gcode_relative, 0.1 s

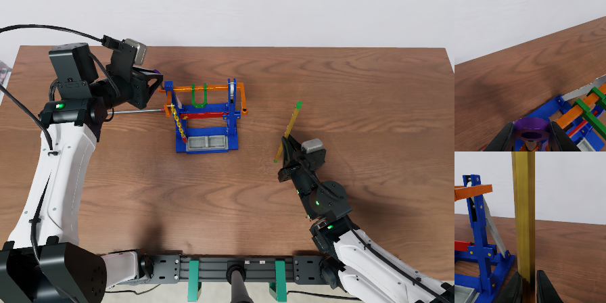R 307 -122 191, 95 31 -6, 31 -95 -6, 11. L 434 201 276, 69 -53 -49, -54 -83 14, 24. Camera 60 34 796, 34 -1 -94, 0 -100 1

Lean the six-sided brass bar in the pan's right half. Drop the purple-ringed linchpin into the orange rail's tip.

T1 G91 G1 X0.0 Y0.0 Z0.0 A0.0 B0.0 C0.0 S0.0
T2 G91 G1 X0.4 Y-0.1 Z1.7 A0.0 B0.0 C0.0 S0.0
